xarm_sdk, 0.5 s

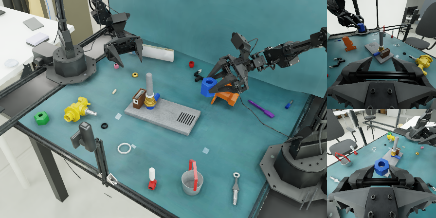R 60 -134 167, -66 65 -38, 72 70 -3, 46. L 70 203 122, -51 -83 -21, -85 52 1, 68. Camera -682 -439 796, 61 40 -69, 55 -84 0
right.set_servo_cartesian([60.0, -134.1, 167.0, -174.8, -67.7, 129.4])
right.set_gripper_position(569)
left.set_servo_cartesian([70.4, 203.1, 122.1, 177.4, -77.9, -118.8])
left.set_gripper_position(850)

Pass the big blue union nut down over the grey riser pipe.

right.set_servo_cartesian([40.7, -68.8, 193.9, -179.4, -67.9, 141.2])
right.set_gripper_position(12)
left.set_servo_cartesian([71.9, 202.5, 122.6, 177.7, -78.0, -118.9])
